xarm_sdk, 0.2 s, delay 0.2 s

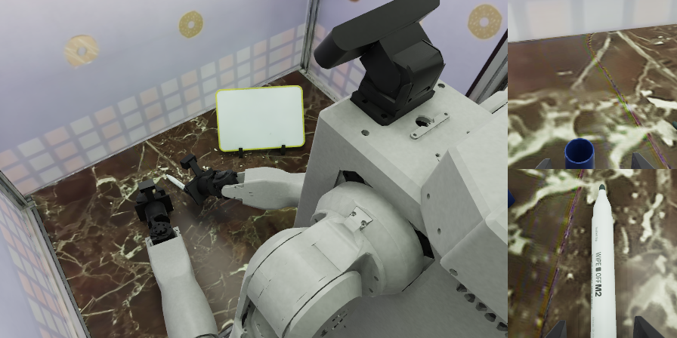R 544 124 46, 69 25 -67, 27 -96 -8, 33. L 609 233 45, 94 -23 -25, -23 -97 1, 39. Camera -86 367 1030, 47 -37 -80, -59 -81 2
right.set_servo_cartesian([544.4, 124.0, 45.6, -173.1, -47.2, 10.5])
right.set_gripper_position(316)
left.set_servo_cartesian([609.1, 233.0, 44.5, 178.3, -75.8, -11.8])
left.set_gripper_position(369)

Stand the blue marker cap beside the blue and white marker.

right.set_servo_cartesian([514.9, 106.7, 90.0, -173.1, -47.4, 10.2])
right.set_gripper_position(319)
left.set_servo_cartesian([566.2, 246.7, 84.4, 179.9, -75.0, -12.8])
left.set_gripper_position(376)
